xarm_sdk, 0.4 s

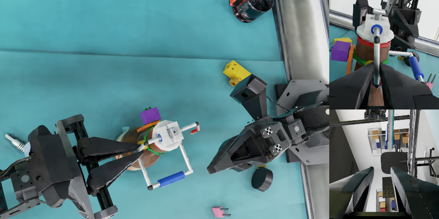R -94 -116 153, -34 94 1, -10 -3 -99, 17. L -63 24 159, 25 -97 5, -95 -23 21, 4. Camera -114 199 696, 19 -38 -90, -9 -92 37
right.set_servo_cartesian([-94.5, -116.0, 152.6, -89.5, 6.0, 19.7])
right.set_gripper_position(219)
left.set_servo_cartesian([-62.7, 23.9, 158.9, 76.7, -77.7, 27.4])
left.set_gripper_position(46)

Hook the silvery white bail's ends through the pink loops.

right.set_servo_cartesian([-96.5, -138.5, 176.4, -103.6, -33.8, 43.4])
right.set_gripper_position(221)
left.set_servo_cartesian([-62.8, 23.9, 158.9, 76.7, -77.7, 27.4])
left.set_gripper_position(0)
